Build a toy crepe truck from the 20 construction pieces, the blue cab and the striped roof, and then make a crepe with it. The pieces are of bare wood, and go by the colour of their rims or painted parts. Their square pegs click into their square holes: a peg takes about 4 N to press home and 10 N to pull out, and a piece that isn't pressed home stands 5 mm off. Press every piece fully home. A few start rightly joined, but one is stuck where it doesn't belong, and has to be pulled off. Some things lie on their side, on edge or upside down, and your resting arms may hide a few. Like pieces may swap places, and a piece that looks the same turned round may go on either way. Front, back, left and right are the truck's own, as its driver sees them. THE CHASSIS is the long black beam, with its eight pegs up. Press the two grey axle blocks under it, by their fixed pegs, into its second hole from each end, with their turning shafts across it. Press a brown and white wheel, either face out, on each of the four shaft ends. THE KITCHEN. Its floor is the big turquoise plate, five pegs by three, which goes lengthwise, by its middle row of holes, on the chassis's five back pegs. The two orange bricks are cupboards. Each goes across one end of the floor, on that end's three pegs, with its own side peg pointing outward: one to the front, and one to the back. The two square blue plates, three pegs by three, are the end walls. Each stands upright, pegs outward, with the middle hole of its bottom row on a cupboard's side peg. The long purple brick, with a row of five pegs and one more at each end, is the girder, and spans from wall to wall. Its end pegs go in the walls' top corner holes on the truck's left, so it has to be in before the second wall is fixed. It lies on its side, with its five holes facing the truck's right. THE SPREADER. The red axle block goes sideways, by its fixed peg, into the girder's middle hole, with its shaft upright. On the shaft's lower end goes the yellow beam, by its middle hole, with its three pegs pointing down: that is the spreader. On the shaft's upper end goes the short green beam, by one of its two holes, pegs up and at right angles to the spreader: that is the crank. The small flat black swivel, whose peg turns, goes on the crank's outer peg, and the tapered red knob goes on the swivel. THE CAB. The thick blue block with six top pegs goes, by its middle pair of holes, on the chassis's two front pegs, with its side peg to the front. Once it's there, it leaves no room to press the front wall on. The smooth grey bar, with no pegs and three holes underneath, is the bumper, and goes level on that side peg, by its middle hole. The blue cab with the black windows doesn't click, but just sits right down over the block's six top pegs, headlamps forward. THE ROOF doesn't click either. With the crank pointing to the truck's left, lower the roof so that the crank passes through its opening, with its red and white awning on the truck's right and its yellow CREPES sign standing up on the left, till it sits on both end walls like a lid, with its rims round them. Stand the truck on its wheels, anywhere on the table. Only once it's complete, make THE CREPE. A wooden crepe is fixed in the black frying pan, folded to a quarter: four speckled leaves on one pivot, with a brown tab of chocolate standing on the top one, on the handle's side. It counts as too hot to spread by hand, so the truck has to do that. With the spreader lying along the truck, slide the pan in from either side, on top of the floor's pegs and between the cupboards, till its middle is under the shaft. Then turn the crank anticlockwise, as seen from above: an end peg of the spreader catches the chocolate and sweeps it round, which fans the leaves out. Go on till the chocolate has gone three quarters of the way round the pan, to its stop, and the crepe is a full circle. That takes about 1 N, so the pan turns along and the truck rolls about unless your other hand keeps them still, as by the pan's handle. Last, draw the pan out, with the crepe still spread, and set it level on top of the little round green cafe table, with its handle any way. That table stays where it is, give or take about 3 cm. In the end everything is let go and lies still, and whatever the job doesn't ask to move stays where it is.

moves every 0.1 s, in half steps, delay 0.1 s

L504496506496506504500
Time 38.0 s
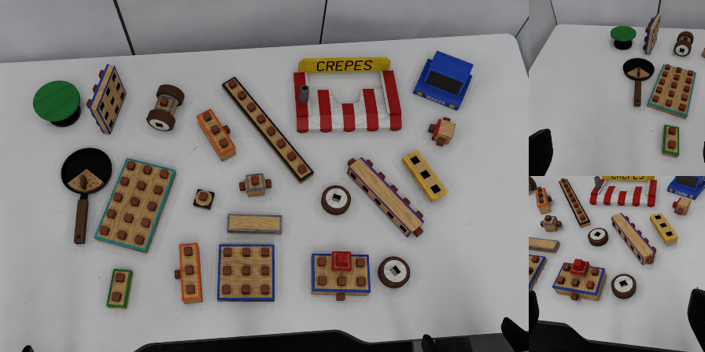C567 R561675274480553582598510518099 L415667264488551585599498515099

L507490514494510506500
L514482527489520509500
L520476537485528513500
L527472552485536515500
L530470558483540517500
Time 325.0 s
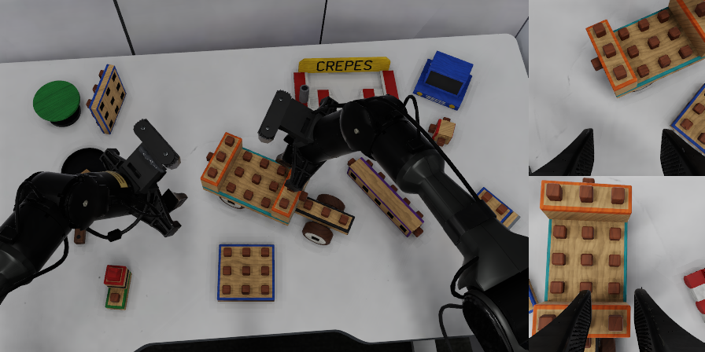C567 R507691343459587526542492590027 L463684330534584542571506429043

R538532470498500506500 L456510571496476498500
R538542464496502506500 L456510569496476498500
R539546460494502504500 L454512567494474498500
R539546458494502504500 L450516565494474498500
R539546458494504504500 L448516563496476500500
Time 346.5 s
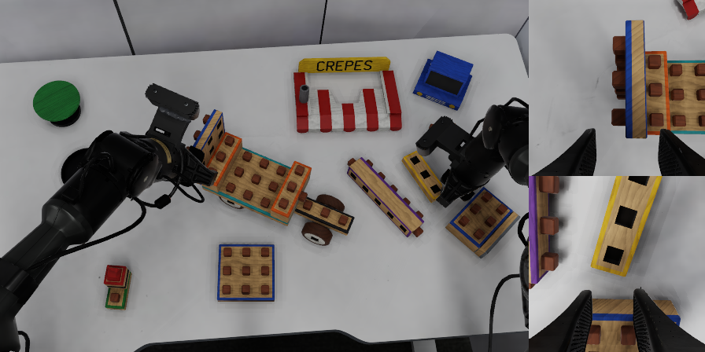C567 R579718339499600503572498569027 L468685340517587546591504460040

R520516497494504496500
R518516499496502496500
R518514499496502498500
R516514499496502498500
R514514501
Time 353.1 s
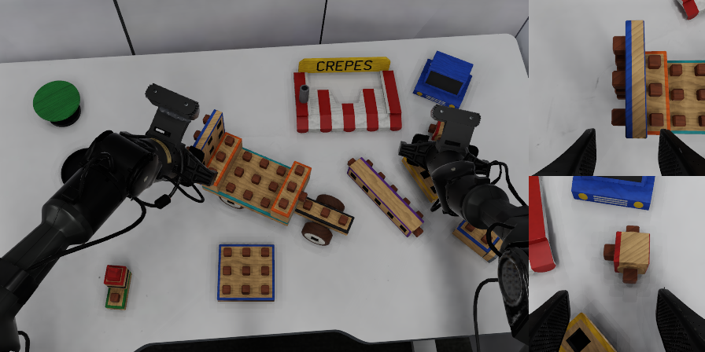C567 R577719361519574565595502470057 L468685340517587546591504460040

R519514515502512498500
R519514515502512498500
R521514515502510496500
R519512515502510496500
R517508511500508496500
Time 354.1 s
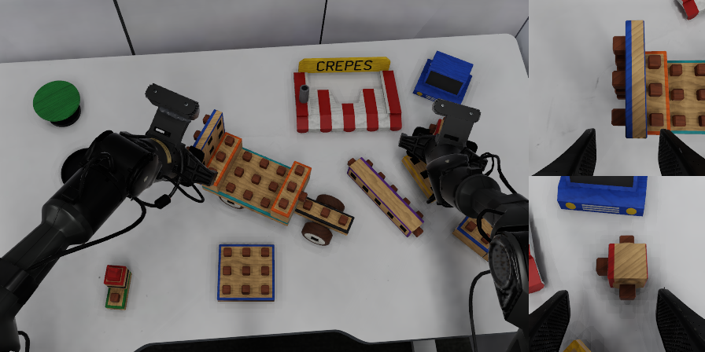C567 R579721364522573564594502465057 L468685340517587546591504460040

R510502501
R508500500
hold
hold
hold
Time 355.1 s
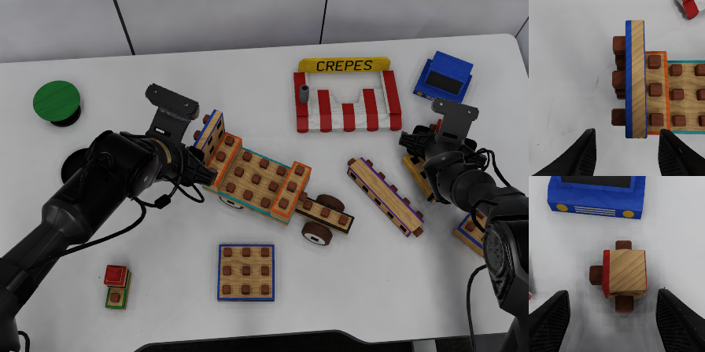C567 R580725367524573564593501464057 L468685340517587546591504460040

R509516517
R507512510
R507510508
R507510510
R507512510
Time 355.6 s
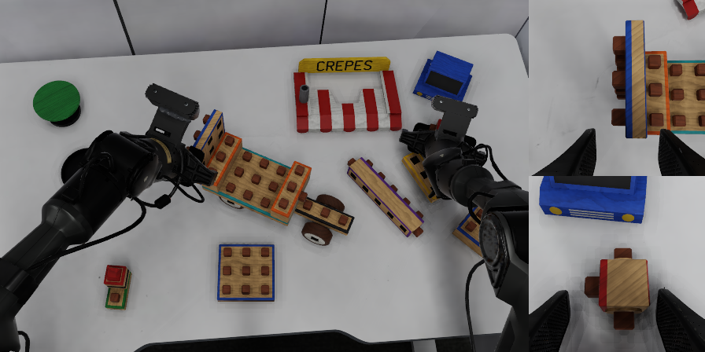C567 R582728370524573564593500464057 L468685340517587546591504460040

R505512510
R505512508
R504508506
R502504502
hold
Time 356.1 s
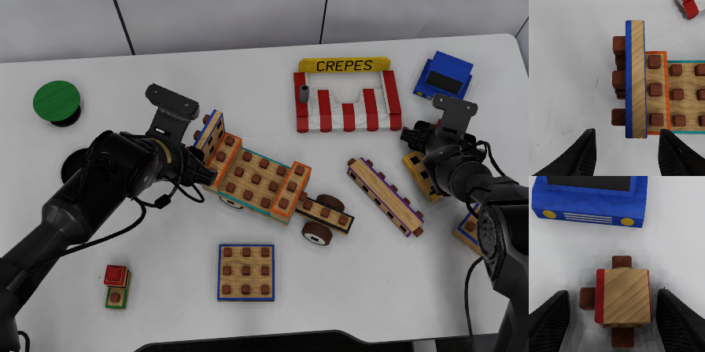C567 R582729371525572564593500464057 L468685340517587546591504460040

hold
R502502498500500500460
R502502498500500500460
R502502498500500500460
R502502498500500500460
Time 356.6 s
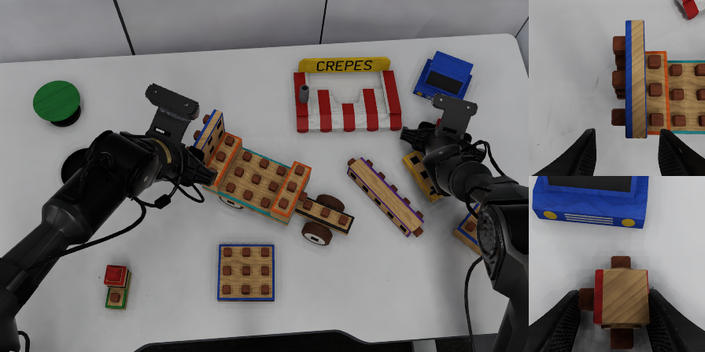C567 R582729372524572565593501464042 L468685340517587546591504460040

R500502498500500500460
hold
hold
hold
hold
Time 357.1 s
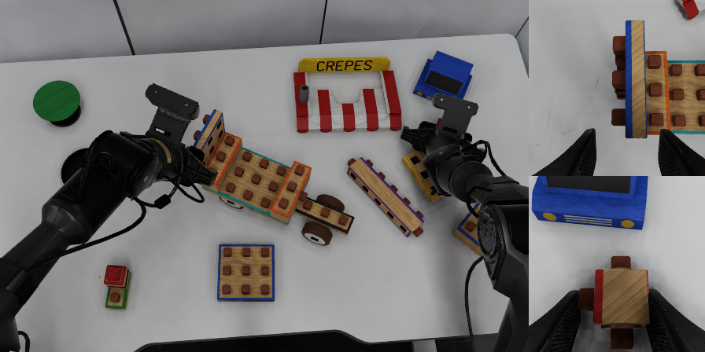C567 R582729371524572565593501464042 L468685340517587546591504460040

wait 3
R500490498 L498496502506502498500
R500478498 L498494506514502499500
R500460500 L497488510524504497500
R498442502 L497484512530504496500
R490432505504490492490 L504478508538508494500
R481428511507480484490 L510472503543512493500
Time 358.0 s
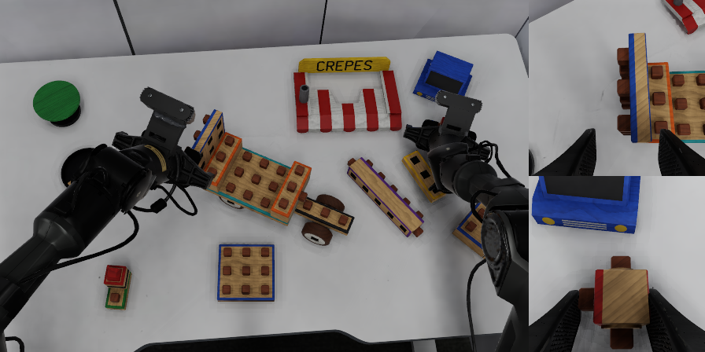C567 R583722371526572565594497465042 L468682340521577560590509458040

R473426514509470477490 L521468491543518489505
R469428512510466471490 L527466484541522486505
R465428510512464467490 L534468470539526484500
R465428510514464465490 L539468458537530482500
R465426510516464465490 L546472443533534480500
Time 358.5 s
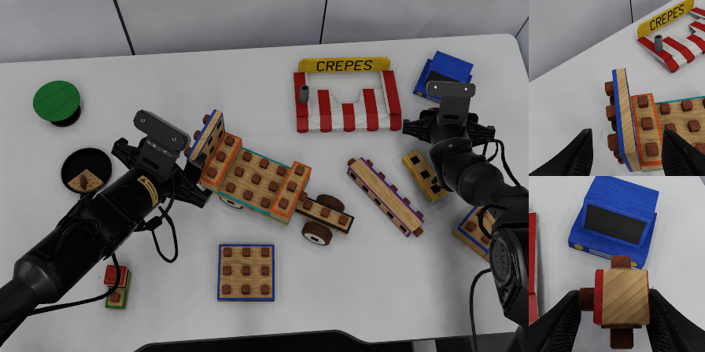C567 R579711373524564573597482484042 L472677335536558573584514448045

R463424510516466465490 L550474435529536480500
R461426508516468467490 L549478425525538480500
R462426506518468467490 L547482419521538479500
R470442504514476475490 L536488436513530485500
R470444502513478477490 L534490434509528485500
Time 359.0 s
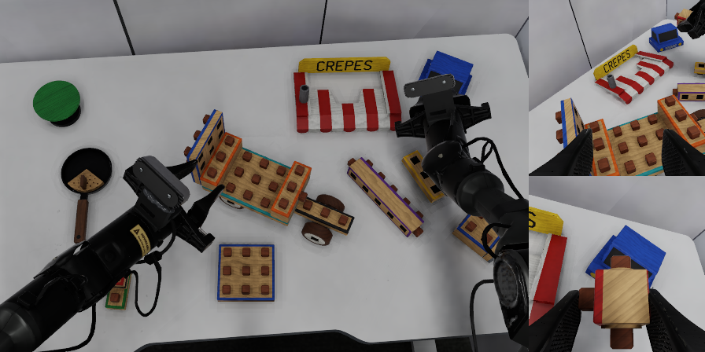C567 R571698374518552584592461505042 L480672320561538570571513431045

R468444500515478477490 L533494426507530484500
R470446500515478477490 L531496428507528486500
R466444500515478477490 L529498422505530484500
R464442498515478477490 L527500416505532484500
R466442498515478479490 L525500417503530484500
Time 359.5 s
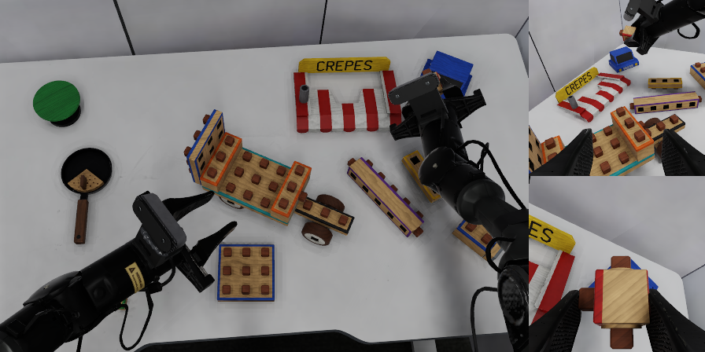C567 R565690374512544589583447515042 L485671306576528558558511419045

R460436496518474475490 L534504432501528488500
R452432493522472471490 L541506448499524490500
R445426487524468469490 L530506468498516492500
R441424484524468467490 L517510483498508496500
R441426480526468468490 L506514492
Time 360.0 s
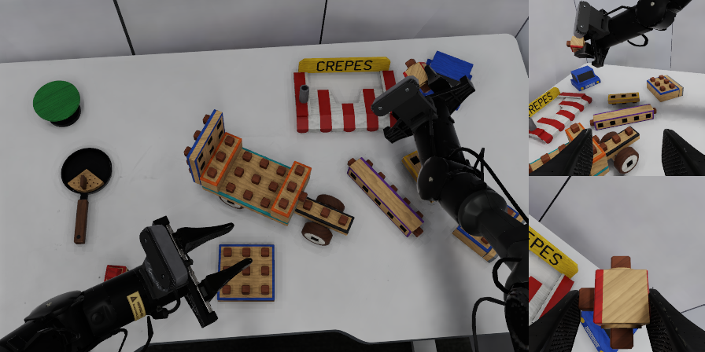C567 R555679372500532595567430524042 L490670298584523549548509413045

R439428478526468468490 L504512496
R437432474526466468490 L504512496
R436434472526466470490 L502512496
R436444466524466469490 L502510496
R434452462524466469490 L502506498
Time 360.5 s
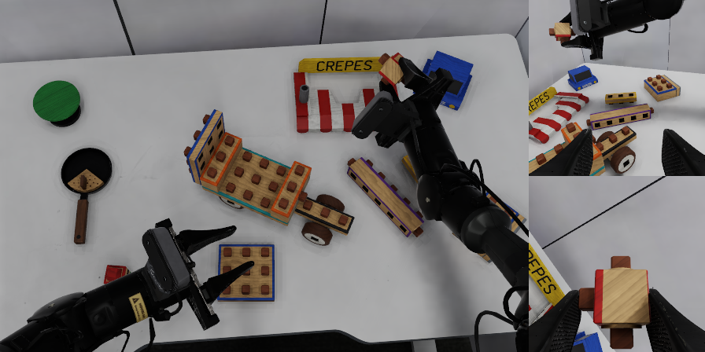C567 R544670367484521596545415526042 L490671298584523548548508413045

R432464458522466469490
R433468454522466469490
R433472450522464471490
R433474448522464471490
R433478444522464471490
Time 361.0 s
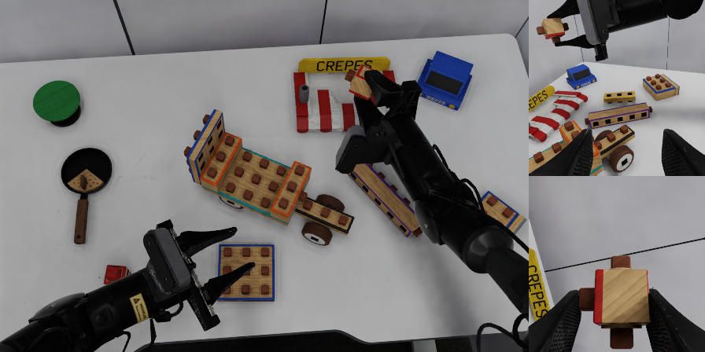C567 R530667357465517592518405524042 L490672297585523548548507412045

R434482440522464473490
R436484438522462473490
R436486434522462473490
R438490430522462473490
R440492428522460475490
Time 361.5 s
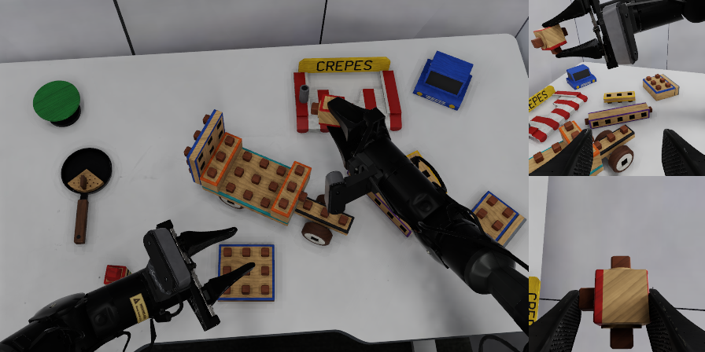C567 R516668343443517580490401514042 L490672297585523548548507412045

R444496426522460475490
R447500423522460475490
R449504419519460477490
R453506417519460477490
R468498442515472487490
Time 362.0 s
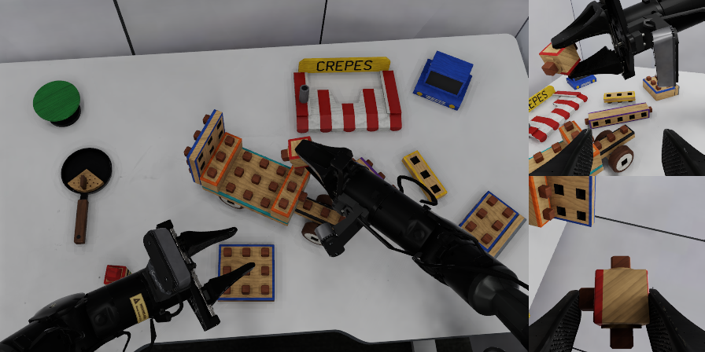C567 R507671328427520566472404499042 L490672297585523548548507412045

R472500442515472487490
R472504436515470485490
R475502446513476489490
R477504446513476489490
R481504451513476491490
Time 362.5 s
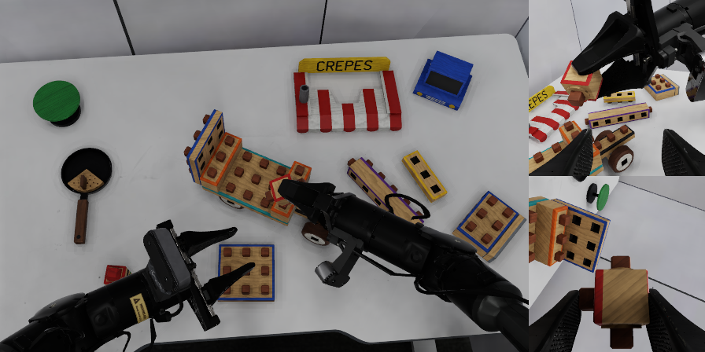C567 R502674317419525554463408487042 L490672297585523548548507412045

R483504451513476491490
R485500457510480493490
R486498463508484495490
R490496469508486496490
R492496473506488496490
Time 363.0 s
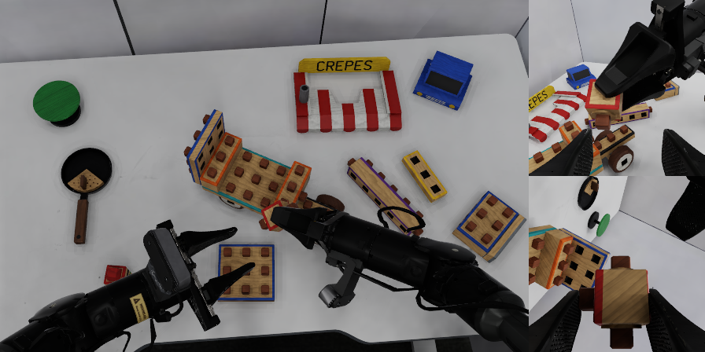C567 R500677309415528544459412477042 L490672297585523548548507412045

R491496477506490498490
R491496477506490498490
R491496479506490498490
R493494480506490498490
R493492486504494500490
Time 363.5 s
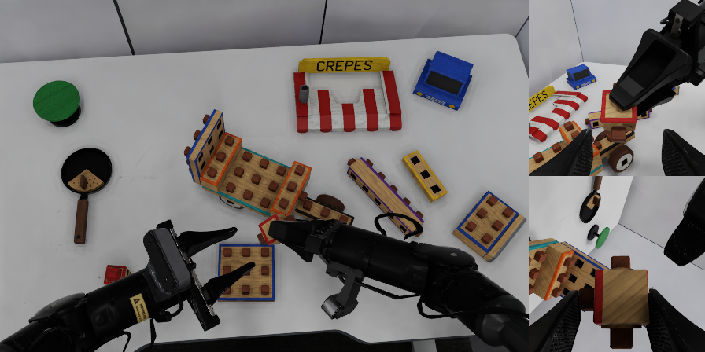C567 R500678305413530540457414473042 L490672297585523548548507412045

R495490490
R494490494
R496490496
R496490498
R496490498
R496490498
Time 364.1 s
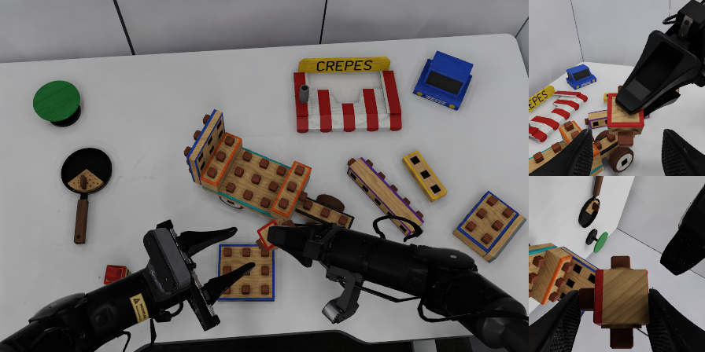C567 R499678304413530538458414471042 L490672297585523548548507412045

R498492500
R500494502
R500496502
R500496502
hold
hold
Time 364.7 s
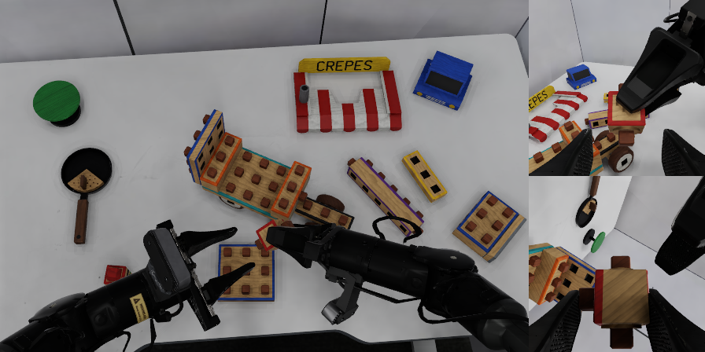C567 R499678304412529538458414471042 L490672297585523548548507412045

hold
L514504507
L525506514
L523502513
L523498517
L523498515
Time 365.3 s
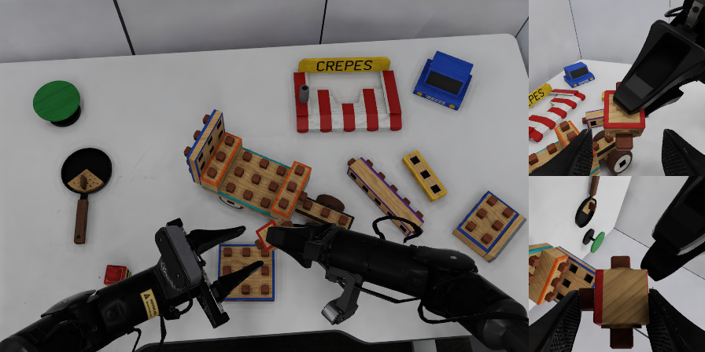C567 R499678304412529538458414471042 L493674299584524548548507412045

L523498515502500496500
L515496511
L513494511
L515494509
L517494511
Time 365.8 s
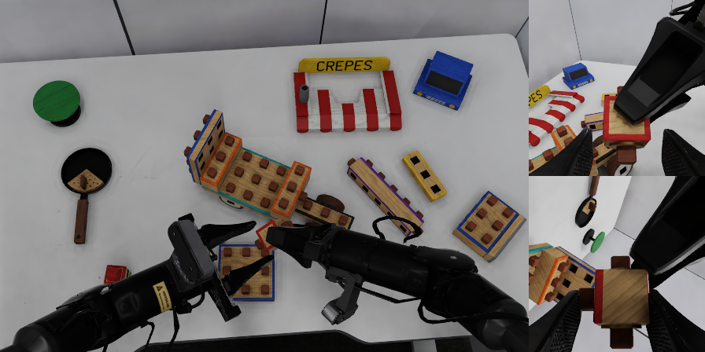C567 R499678304412529538458414471042 L497675301585524548548506412045

L515494509
L515494509
L512492507
L506492506
L504492504
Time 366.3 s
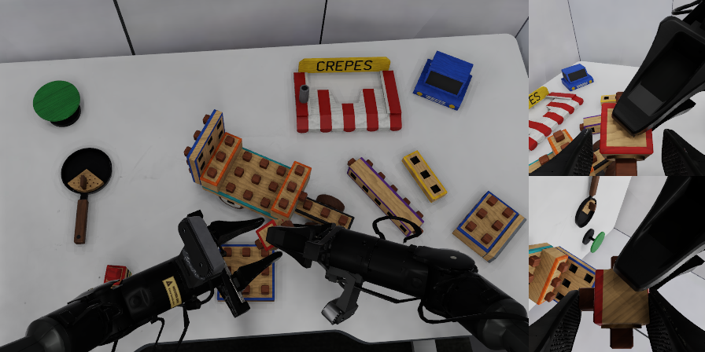C567 R499677304412529538458414471042 L499676302585524548548506412045

L502492502
L502492502502502498460
L502490502502502498460
L502492502502502498470
L502494500502502498470
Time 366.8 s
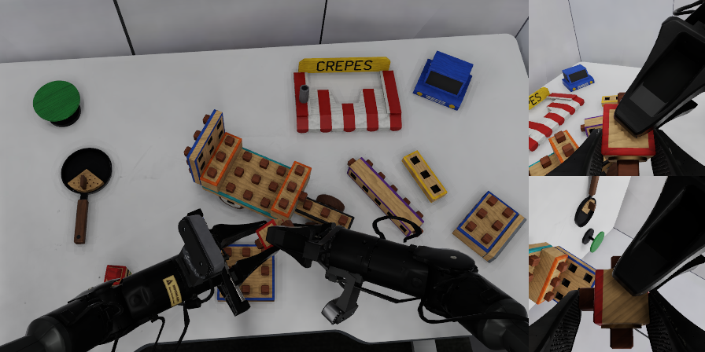C567 R499677304412529538459414471042 L499675303585523548548507412031

L502494500502500498470
L502494500
L502494500
L502494500
L502496500
L502496500
L502496500
L502496500
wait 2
R500502500500500500516
R500502500500500500516
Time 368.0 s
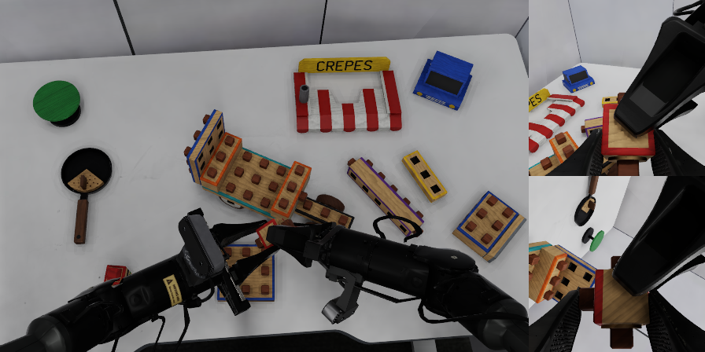C567 R499677304412529539459414470050 L500674303585522548547507412031

R500502500500500500513
L496508500
L494510502
L494510502
L496510500
R512498493 L496510500
R525494489 L496508500
R523494487 L496508500
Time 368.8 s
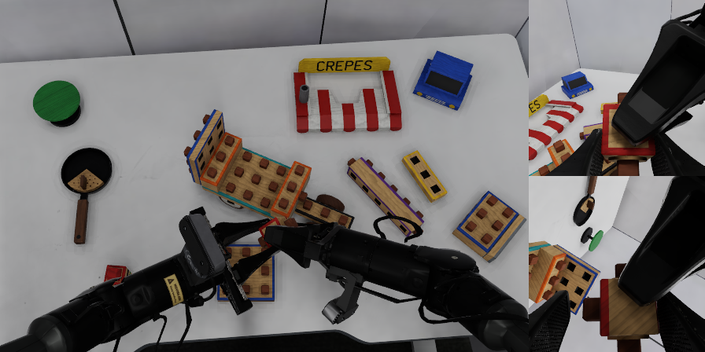C567 R500676303412528539459414470057 L500674303585521548547507412031

R523496487 L496506500
R523496489 L498504500
R525496489
R523496489
R521498489
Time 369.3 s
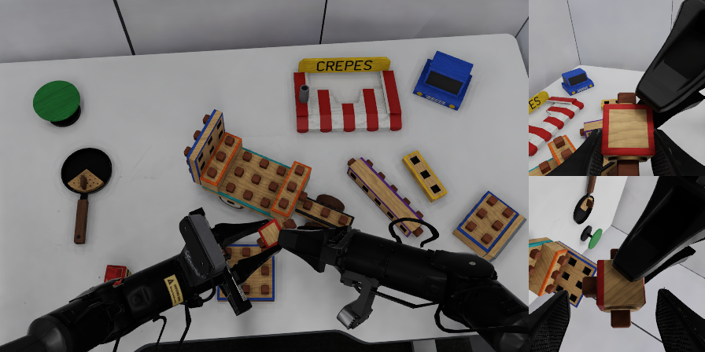C567 R504674301412528539460414470057 L500674303585522548547507412031

R521498489
R521498491
R516500493
R510502495
R506504496
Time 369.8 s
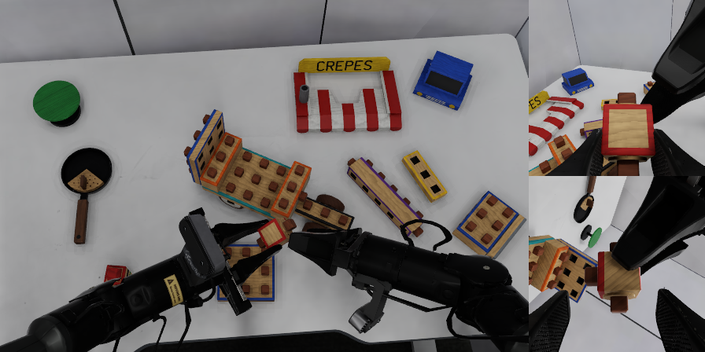C567 R507674300412528538460413470057 L500675303585522548548507412031

R506504496
R506504496
R504504496
R502502498
hold
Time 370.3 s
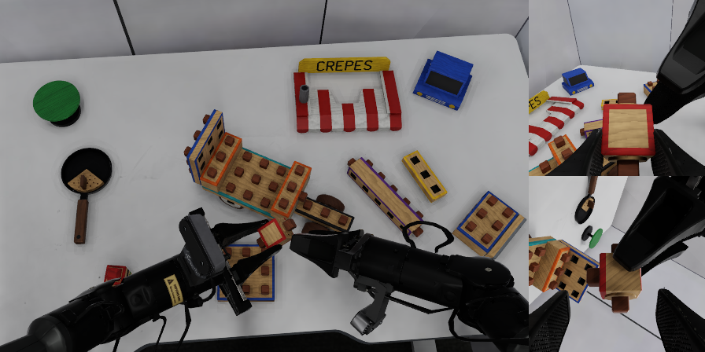C567 R507674300412528538460414470057 L500675303585522548548507412031

hold
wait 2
R507498516500508500500
R512496531498514502500
R523494552496526506500
R532490570496536508500
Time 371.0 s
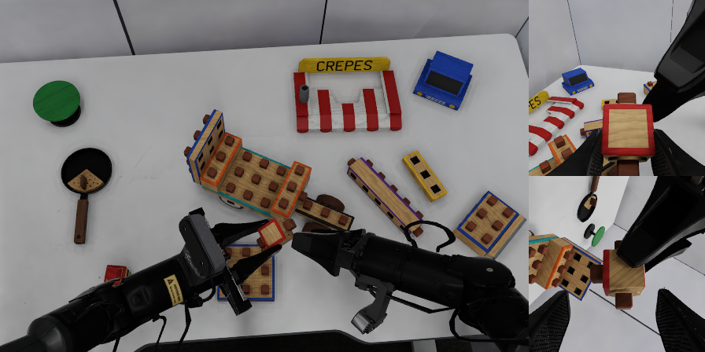C567 R509673304415528544459413474057 L500675303585522548548507412031

R541492583493542510494
R547496589494546508494
R536496568496534506500
R542498567494534506500
R550500571492538507500
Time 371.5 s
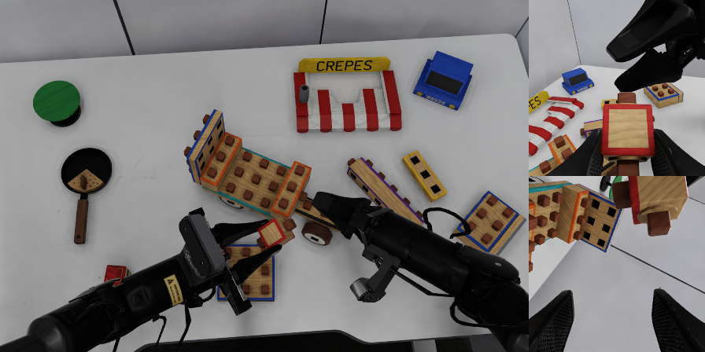C567 R517673317427526563458410489051 L500675303585522548548507412031

R540502559492532505500
R548504559492534505495
R556508562490538505495
R545506549492532504500
R551512549490534505500
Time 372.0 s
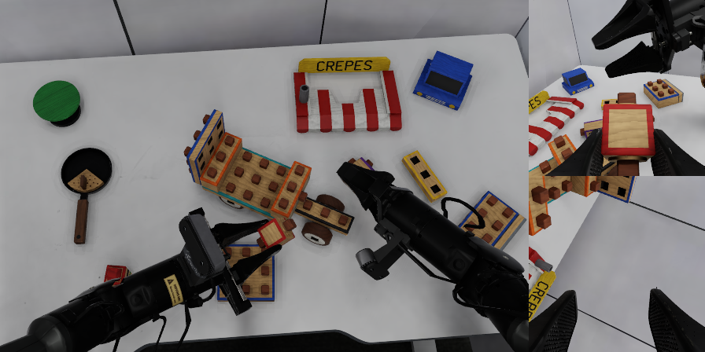C567 R526674327441528576461408504047 L500675303585522548548507412031

R561514552486538507500
R548512541490530505500
R554516539488532505500
R562520540484536507500
R574528541479542509500
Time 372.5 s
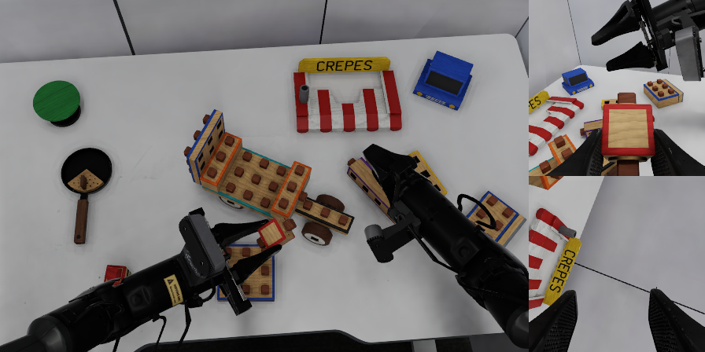C567 R538678335460534585469408522047 L500675303585522548548507412031

R578532537477544509500
R576538531475544511500
R575540525473542510500
R571542518473542512500
R569544512473540514500
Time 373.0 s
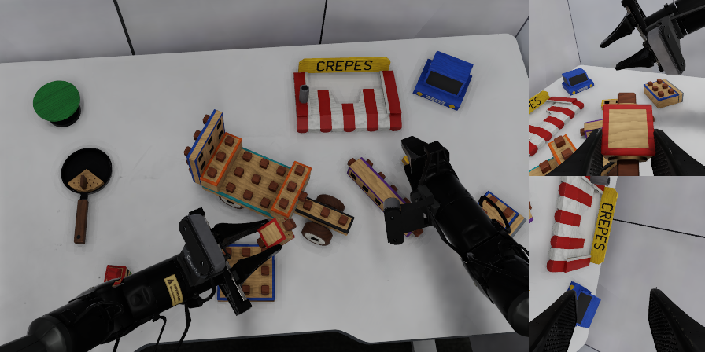C567 R554686340483547587486412545047 L500675303585522548548507412031

R564546504471540516500
R560548500471538516500
R553548493471538518500
R547550489471536520500
R539550484469536522500
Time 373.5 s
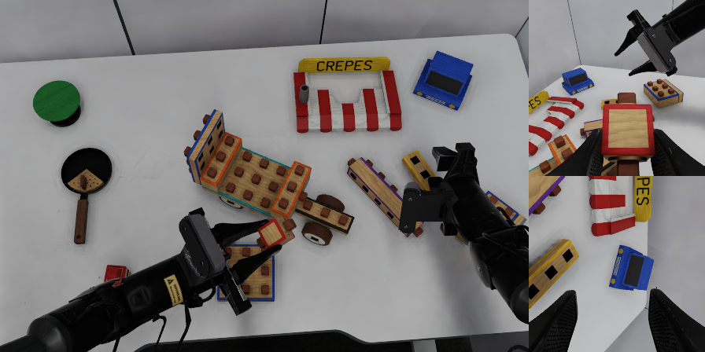C567 R565695339497561579508421561047 L500675303585522548548507412031

R535548482469534522500
R527548480468534526500
R521546477468532528500
R512544475470530530500
R504542474470526530500
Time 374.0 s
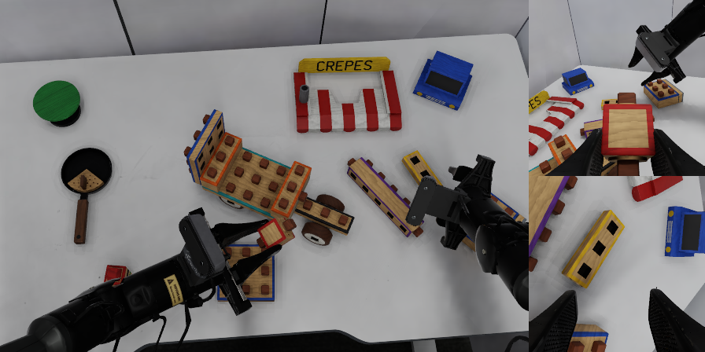C567 R572706334502578563539442571047 L500675303585522548548507412031

R496538474472526532500
R491536475472524532500
R483532477474524534500
R477528479474522536500
R471522482476520539500
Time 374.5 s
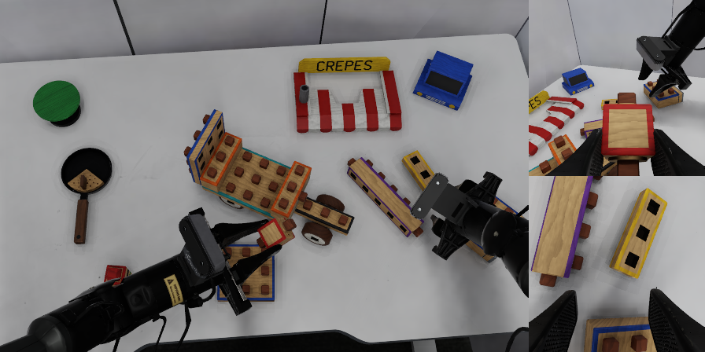C567 R571712329495587549562464570047 L500675303585522548548507412031

R467516484477520541500
R463510490479518541500
R462504494484516539500
R468500498488512531500
R474504502493506522500
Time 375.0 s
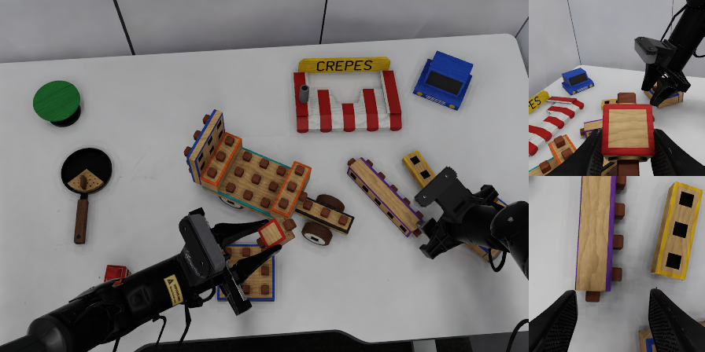C567 R566715326479589541578490562047 L500675303585522548548507412031

R478508505495502514500
R481512509497500510500
R481512509497500510500
R481512511497500510500
R483508509500498508500
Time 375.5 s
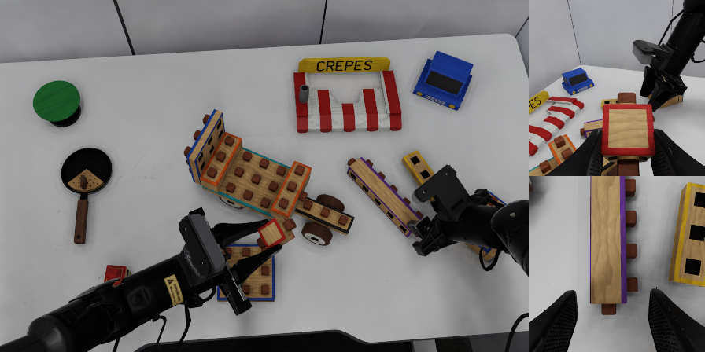C567 R563717326474588539581498559047 L500675303585522548548507412031

R488504507
R490500507
R492500505
R492500505
R492500505
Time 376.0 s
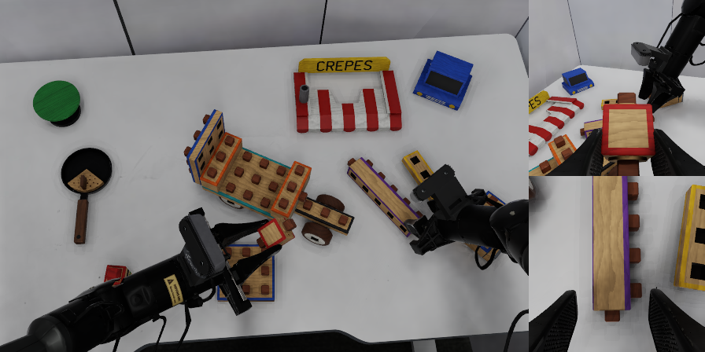C567 R563718327472588539581499559047 L500675303585522548548507412031

R494500504
R496500502
R496500500
hold
hold
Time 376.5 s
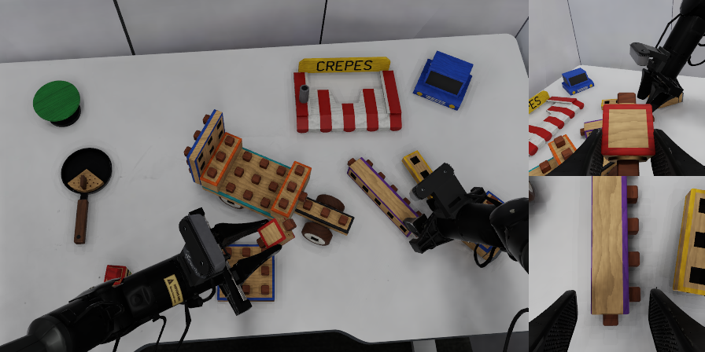C567 R562718328472588539580499560047 L500675303585522548548507412031

hold
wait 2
R494508504
R490516507
R489524511
R493524514
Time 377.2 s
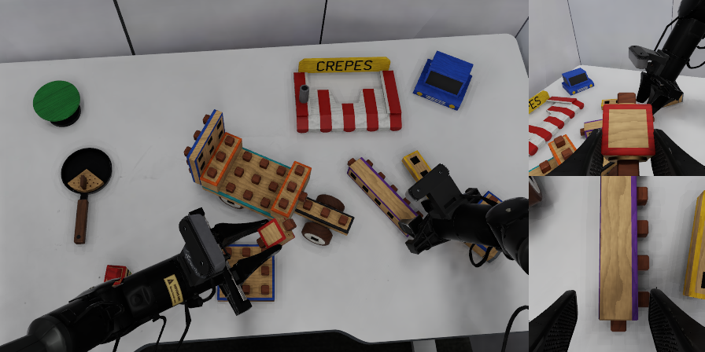C567 R559720328469588537579502561047 L500675303585522548548507412031

R497524516
R499524514
R501520514
R503512510
R503510510
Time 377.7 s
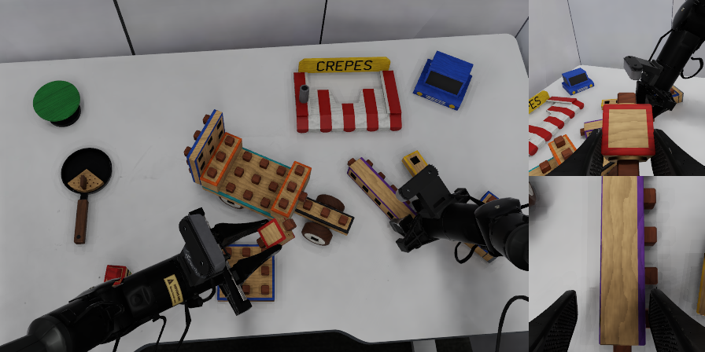C567 R558724330470588538580501560047 L500675303585522548548507412031

R503512510
R503512510
R504512508
R504512508
R506508506
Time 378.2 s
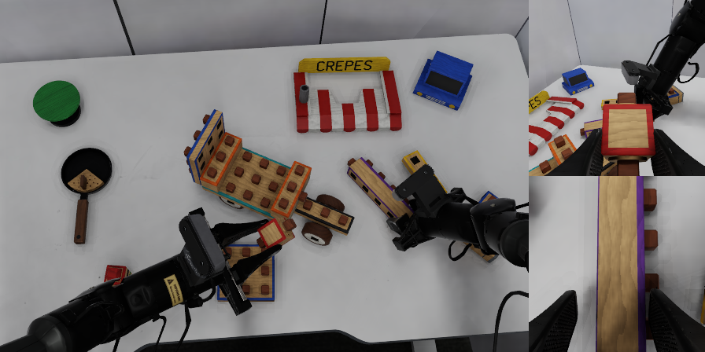C567 R557727331470588538580501560047 L500675303585522548548507412031

R508504506
R508502504
R508502504
R508502502500502496460
R508502502500502496460
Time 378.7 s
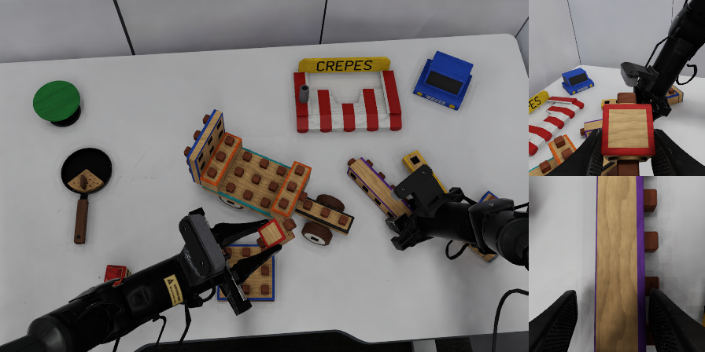C567 R557727331470588538580501560032 L500675303585522548548507412031

R504500502500500496469
R504500500500500496469
R504500500500500498469
hold
hold
